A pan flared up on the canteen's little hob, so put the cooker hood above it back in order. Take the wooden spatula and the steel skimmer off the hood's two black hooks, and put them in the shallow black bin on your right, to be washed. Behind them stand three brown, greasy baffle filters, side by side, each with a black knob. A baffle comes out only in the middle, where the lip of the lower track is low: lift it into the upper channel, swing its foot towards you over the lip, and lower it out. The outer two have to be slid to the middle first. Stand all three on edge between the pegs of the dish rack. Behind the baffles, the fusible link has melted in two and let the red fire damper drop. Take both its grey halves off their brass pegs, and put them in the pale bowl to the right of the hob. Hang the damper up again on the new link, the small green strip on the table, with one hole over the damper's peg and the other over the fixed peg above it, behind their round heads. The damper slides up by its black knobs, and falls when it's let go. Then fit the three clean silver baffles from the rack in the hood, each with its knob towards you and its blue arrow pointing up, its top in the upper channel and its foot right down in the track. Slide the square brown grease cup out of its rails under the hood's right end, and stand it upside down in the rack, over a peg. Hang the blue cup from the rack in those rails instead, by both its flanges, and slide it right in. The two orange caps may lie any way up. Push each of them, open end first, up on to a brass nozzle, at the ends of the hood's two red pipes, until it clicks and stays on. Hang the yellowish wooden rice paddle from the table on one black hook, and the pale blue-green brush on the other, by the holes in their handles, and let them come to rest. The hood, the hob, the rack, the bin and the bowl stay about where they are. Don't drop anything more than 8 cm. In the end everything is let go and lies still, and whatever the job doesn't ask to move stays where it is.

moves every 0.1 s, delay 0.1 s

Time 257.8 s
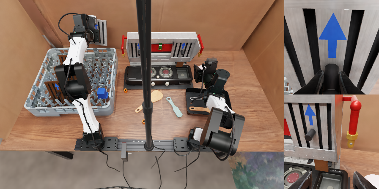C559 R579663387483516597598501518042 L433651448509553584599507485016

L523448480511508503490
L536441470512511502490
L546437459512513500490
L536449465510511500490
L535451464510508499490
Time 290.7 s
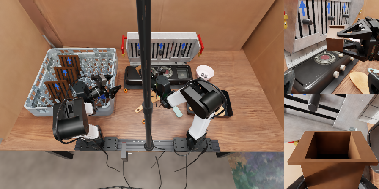C559 R498674386438507578523597510044 L469670373583500556556501417081

R466485479488490520490 L521496521
R476487484491493515490 L519497521
R485489491495495510490 L518502522498497499500
R491490498498497505490 L519504520498497498500
R493491499500498503490 L518505518498497498500
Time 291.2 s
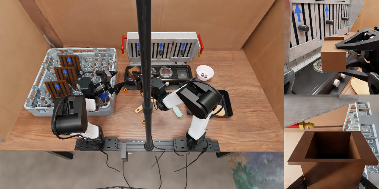C559 R490672381431503572503600499044 L477667378584500554554503416081

R493491499501498502490 L515504517497497498500
R493491499502498501490 L514504515497497499500
R493491499502498501490 L513503513
R494492499 L511504511
R495495499 L507506508
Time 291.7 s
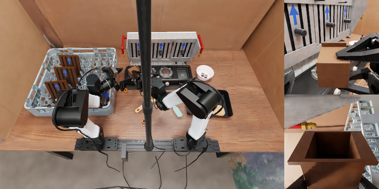C559 R489671381430501572501600499044 L483667383584499555555502417081

R497497499 L507508507
R498498499 L508509505
L510508505
L510507505
L508506504
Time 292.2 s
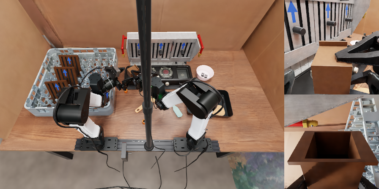C559 R488670381430501571500600499044 L486668385583500556556501417081

L505505503
L503504502
L503504502
L504504502
L504504501
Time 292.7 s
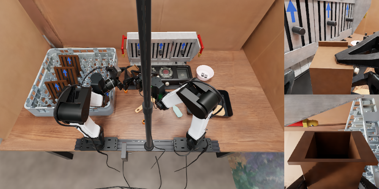C559 R488670381430501571501600499044 L487669385583500556556501417081

L503503501
L501502500
hold
hold
hold
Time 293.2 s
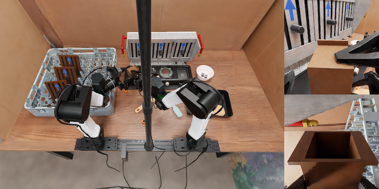C559 R488670381430501571501600499044 L487670386583500556556500417081

hold
L500500500500501501460
L500500500500501501460
L500500500500501501470
L500500499501500501485
L500500499501500501486
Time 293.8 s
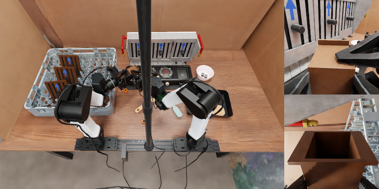C559 R488670381430501571501600499044 L487670386582500557557500418044

L500500499501500501486
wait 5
R501499500501500500523
R501499500501500500523
R500500500500500500515
hold
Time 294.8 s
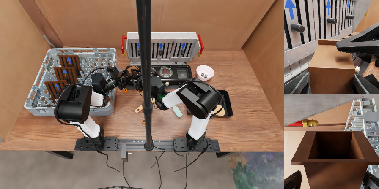C559 R488670381429501571501600499065 L487670386582501557557502418044

hold
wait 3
R513502494499501500500
R526505488499502499500
R532508482498502499500 L489503490498501499490
R531514481497502498500 L479506480497501499490
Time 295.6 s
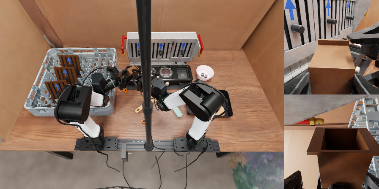C559 R491668378429499571500600501065 L487670386582501557557502418044

R525515486497502498500 L478508476497501500490
R524512482498501498500 L475510475496502501490
R524510476498499499500 L472512475496502503490
R519509482 L471512491496502510490
R512510491498500498500 L475510506498502517490
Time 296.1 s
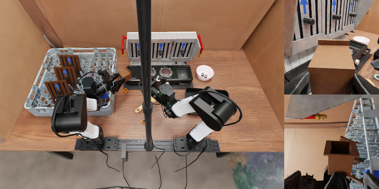C559 R499667369429498570499600502065 L475672380580506559560496420044

R507514497497501497500 L483500514504504520490
R507516498496501497500 L487490516511505520490
R507516499496501497500 L490494512510505518490
R507516499496501497500 L490498511507504517490
R506513500497501498500 L481498510503503520490
